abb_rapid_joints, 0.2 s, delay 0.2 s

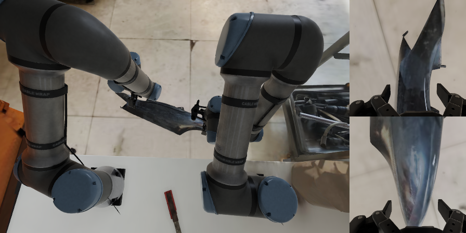R joints 87 -36 143 -197 -90 -77, 333 -159 49, 0 0 -100, 96 -27 0, 88. L joints 69 -43 117 -146 -91 -95, 446 244 72, -30 9 -95, 92 -26 -31, 88. Camera 56 4 1019, 31 2 -95, 4 -100 0
T_ROB_R: MoveAbsJ [87.5,-35.8,143.0,-197.3,-90.0,-77.3], vmax, fine, tool0;
T_ROB_R: g_MoveTo 87.6;
T_ROB_L: MoveAbsJ [69.0,-43.1,117.3,-146.1,-91.5,-95.4], vmax, fine, tool0;
T_ROB_L: g_MoveTo 87.6;

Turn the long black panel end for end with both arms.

T_ROB_R: MoveAbsJ [87.5,-33.4,142.1,-198.8,-90.0,-77.3], vmax, fine, tool0;
T_ROB_R: g_MoveTo 87.4;
T_ROB_L: MoveAbsJ [69.0,-41.7,117.6,-147.8,-91.5,-95.4], vmax, fine, tool0;
